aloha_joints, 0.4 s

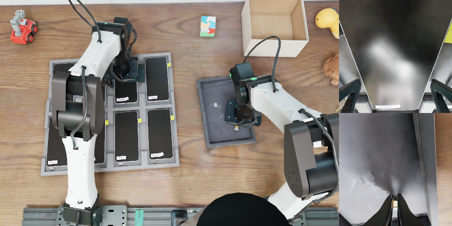R joints 13 103 59 -48 -1 23, 284 -188 23, -3 0 -100, -19 -98 1, 8. L joints -10 137 110 -70 2 -13, 424 175 20, -12 -1 -99, 6 -100 0, 91. Camera 18 15 885, 33 1 -94, 0 -100 -2
[-0.180, 2.390, 1.928, -1.228, 0.030, -0.220, 0.99, 0.220, 1.803, 1.032, -0.830, -0.015, 0.402, 0.08]

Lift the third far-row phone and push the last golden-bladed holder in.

[-0.180, 2.390, 1.928, -1.228, 0.030, -0.220, 1.00, 0.219, 1.820, 1.051, -0.819, -0.013, 0.410, 0.00]
